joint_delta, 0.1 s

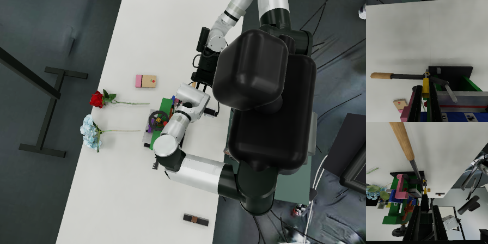R joints -34 -87 66 -122 -112 17 10, 201 -170 189, 8 68 -72, -100 9 -3, 21. L joints -90 17 -92 -93 -114 -71 -13, 222 -68 145, 0 -2 -100, 1 100 -2, 12. Camera 198 234 1250, 5 -22 -97, -98 -22 0

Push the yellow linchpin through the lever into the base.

L498495499505499492496488
